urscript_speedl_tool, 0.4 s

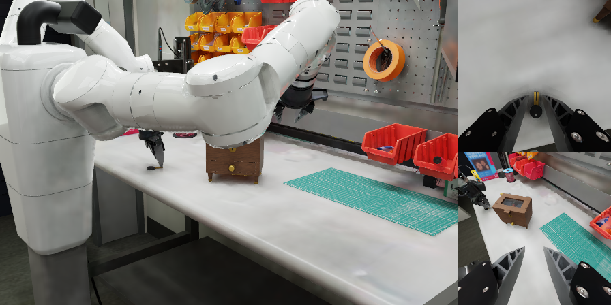R 138 251 1129, -6 75 66, 100 0 9, 33. L -220 453 1450, 19 98 8, 40 0 -92, 24. Camera 471, 0 28 96, 100 0 0

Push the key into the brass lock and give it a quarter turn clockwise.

speedl(in_tool([0.000, 0.000, 0.000, 0.00, 0.00, 0.00]), a=5) # right
rq_move(152) # right
speedl(in_tool([-0.002, -0.001, 0.012, 0.00, 0.00, 0.00]), a=5) # left
rq_move(183) # left
